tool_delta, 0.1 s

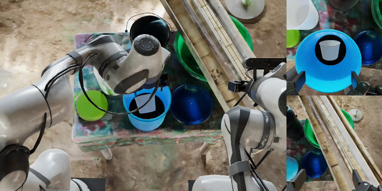R 338 1079 416, -1 88 48, 100 1 0, 88. L 17 1196 432, 3 100 -1, 98 -3 18, 88. Camera 1471, 0 94 33, 100 0 0

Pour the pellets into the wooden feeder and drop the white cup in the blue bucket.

L502497504503502498500
